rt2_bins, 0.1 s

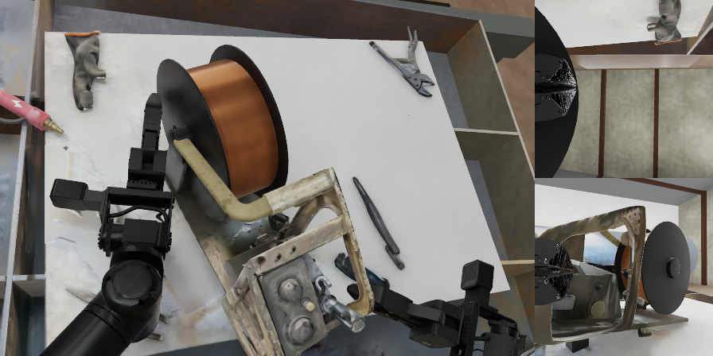R 260 -133 180, 44 90 -5, -2 -5 -100, 0. L 600 167 150, 99 -8 -6, 6 0 100, 0. Camera 166 195 850, 37 -27 -89, -9 -96 26

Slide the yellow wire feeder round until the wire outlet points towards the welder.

0 127 128 128 129 128 127 255 129 126 128 129 128 127 255
